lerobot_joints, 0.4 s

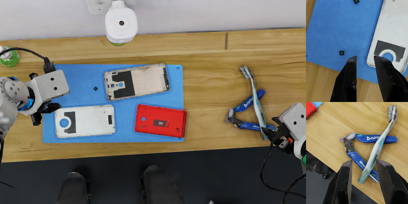R joints 3 -53 -10 14 14 17 59, 236 -298 90, 48 43 -77, 65 -76 -2, 29. L joints -47 49 -49 25 -11 23 -55, 287 174 54, 12 -40 -91, -93 -37 4, 21. Camera 144 9 864, 18 -6 -98, 1 -100 6
{"right_j1.pos": 3.4, "right_j2.pos": -52.5, "right_j3.pos": -10.1, "right_j4.pos": 13.8, "right_j5.pos": 13.9, "right_j6.pos": 17.2, "right_j7.pos": 58.6, "right_grip.pos": 37, "left_j1.pos": -47.0, "left_j2.pos": 49.1, "left_j3.pos": -48.5, "left_j4.pos": 25.3, "left_j5.pos": -11.0, "left_j6.pos": 22.5, "left_j7.pos": -55.3, "left_grip.pos": 26}

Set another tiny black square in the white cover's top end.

{"right_j1.pos": 3.4, "right_j2.pos": -52.5, "right_j3.pos": -10.1, "right_j4.pos": 13.8, "right_j5.pos": 13.9, "right_j6.pos": 17.2, "right_j7.pos": 58.6, "right_grip.pos": 37, "left_j1.pos": -52.7, "left_j2.pos": 42.1, "left_j3.pos": -49.8, "left_j4.pos": 35.7, "left_j5.pos": -9.2, "left_j6.pos": 30.4, "left_j7.pos": -52.9, "left_grip.pos": 25}
